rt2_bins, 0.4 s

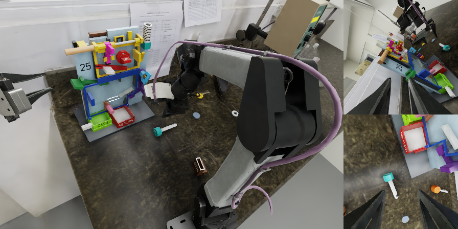R 340 -239 130, 25 28 -93, 97 -12 22, 52. L 367 71 267, 32 -95 -2, -53 -16 -83, 28. Camera -34 6 597, 54 -41 -74, -41 -89 20

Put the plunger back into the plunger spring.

0 127 129 108 110 144 151 104 128 128 128 128 128 128 176
